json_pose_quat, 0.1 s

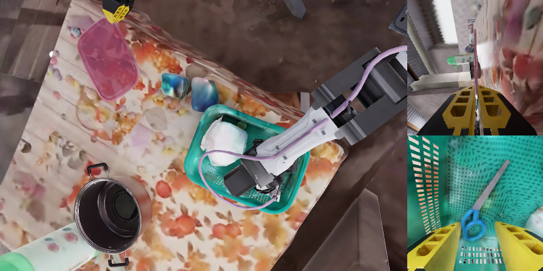R -415 -68 -201, -7 2 -100, -41 91 5, 56. L -332 493 -127, -100 -7 -7, 7 -1 -100, 2. Camera -211 -134 696, -28 27 -92, 47 -80 -38
{"right": {"position": [-0.415, -0.068, -0.201], "rotation": [0.032, 0.212, -0.977, -0.020], "gripper": 0.056}, "left": {"position": [-0.332, 0.493, -0.127], "rotation": [0.461, -0.501, -0.532, 0.504], "gripper": 0.002}}

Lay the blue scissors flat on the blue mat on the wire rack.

{"right": {"position": [-0.414, -0.070, -0.207], "rotation": [0.025, 0.212, -0.977, -0.012], "gripper": 0.055}, "left": {"position": [-0.332, 0.494, -0.127], "gripper": 0.000}}
